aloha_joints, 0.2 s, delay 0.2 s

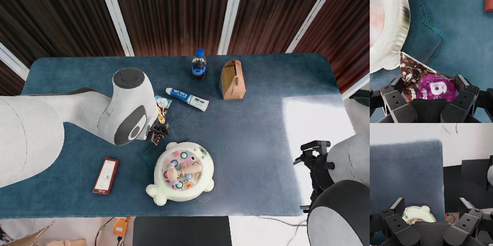R joints 0 -40 0 -153 1 113 46, 335 -251 310, 0 1 -100, -100 3 0, 85. L joints 12 24 -23 -126 18 147 120, 540 136 68, 0 0 -100, 17 99 0, 80. Camera 263 -7 767, 42 3 -91, 4 -100 -1
[0.214, 0.426, -0.407, -2.200, 0.314, 2.566, 2.101, 0.94, -0.007, -0.693, 0.005, -2.672, 0.011, 1.978, 0.800, 1.00]

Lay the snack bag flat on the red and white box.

[0.289, 0.315, -0.430, -2.364, 0.272, 2.634, 2.167, 0.94, -0.007, -0.693, 0.005, -2.672, 0.011, 1.978, 0.800, 1.00]
